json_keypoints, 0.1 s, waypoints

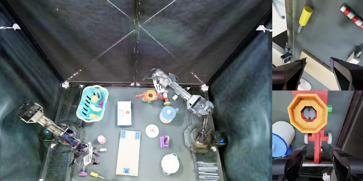R 307 -169 198, 1 -19 -98, 99 13 -1, 44. L -161 229 84, -33 -46 -83, 84 25 -48, 44. Camera -229 5 1247, 44 -1 -90, 2 -100 2
{"right": {"points": [306.2, -147.1, 315.8, 275.6, -173.4, 198.3, 339.0, -165.4, 197.4]}, "left": {"points": [-121.1, 283.6, 183.0, -134.2, 236.9, 68.7, -187.9, 220.9, 99.2]}}

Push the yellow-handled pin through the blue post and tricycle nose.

{"right": {"points": [306.1, -149.1, 323.2, 278.2, -173.3, 204.9, 340.1, -165.5, 205.1]}, "left": {"points": [-167.7, 300.8, 179.9, -167.3, 252.2, 65.7, -228.2, 252.0, 83.2]}}
